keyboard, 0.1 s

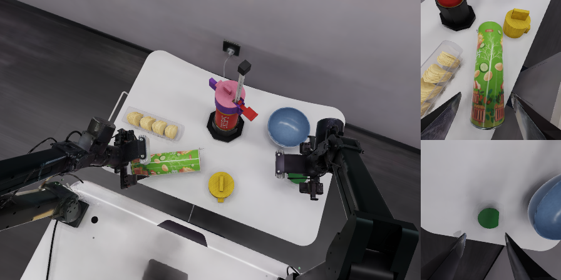R 272 834 164, 0 100 0, 9 0 100, 68. L -195 843 198, 61 79 6, 14 -3 -99, 87. Camera 912, 0 95 30, 100 0 0

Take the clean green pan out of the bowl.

R> a1 f11 w1 x1 L> d8 r14 i2 e2 l2 x9
